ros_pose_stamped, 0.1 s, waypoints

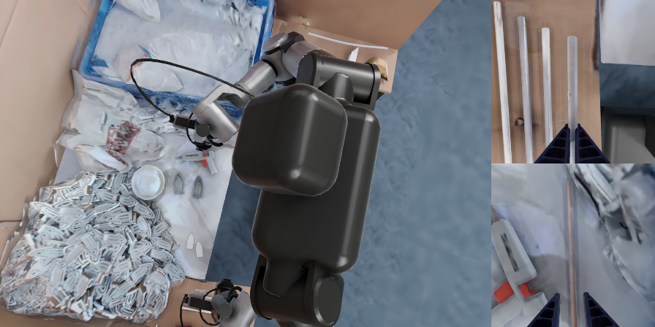R 310 -148 80, 31 -2 -95, -4 -100 1, 21. L 148 346 39, 31 2 -95, 6 -100 -1, 6. Camera 108 105 1252, 4 -16 -99, -98 -22 0
right_pose: {position: {x: 0.3095, y: -0.1482, z: 0.0797}, orientation: {x: 0.988, y: -0.019, z: 0.155, w: 0.008}}
right_gripper: {position: 0.0212}
left_pose: {position: {x: 0.1476, y: 0.3463, z: 0.0390}, orientation: {x: -0.987, y: -0.028, z: -0.158, w: 0.008}}
left_gripper: {position: 0.0064}

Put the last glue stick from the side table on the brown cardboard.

right_pose: {position: {x: 0.3098, y: -0.1477, z: 0.0811}, orientation: {x: 0.988, y: -0.020, z: 0.156, w: 0.006}}
right_gripper: {position: 0.0209}
left_pose: {position: {x: 0.1469, y: 0.3500, z: 0.0381}, orientation: {x: -0.987, y: -0.029, z: -0.156, w: 0.010}}
left_gripper: {position: 0.0000}
